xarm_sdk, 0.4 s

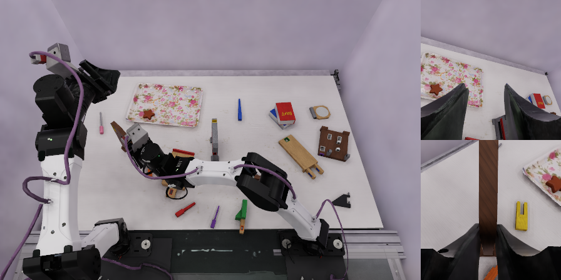R 287 276 131, 67 70 -23, 73 -69 1, 14. L 347 289 414, 99 -15 -6, -10 -85 52, 44. Camera -189 24 952, 53 -1 -85, 0 -100 0
right.set_servo_cartesian([287.0, 276.4, 130.6, 177.1, -76.5, 49.3])
right.set_gripper_position(138)
left.set_servo_cartesian([346.9, 288.8, 414.5, 96.5, -58.4, 75.6])
left.set_gripper_position(432)

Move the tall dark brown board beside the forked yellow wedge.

right.set_servo_cartesian([277.6, 281.9, 126.4, 178.6, -76.2, 49.4])
right.set_gripper_position(0)
left.set_servo_cartesian([346.6, 294.7, 424.6, 92.9, -59.1, 80.3])
left.set_gripper_position(419)
